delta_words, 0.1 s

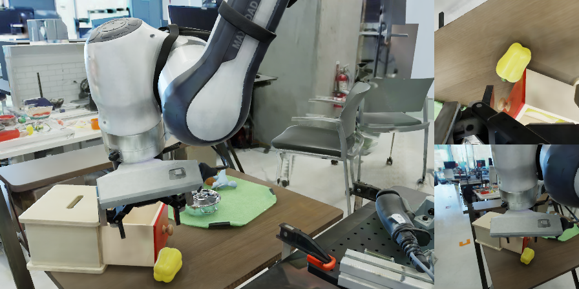R -113 337 582, 3 96 27, -95 11 -28, 89. Camera 448, 0 30 95, 100 0 0

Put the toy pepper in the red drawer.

R right 7 down 1 near 8 tipaway 6 cw 11 tipleft 4
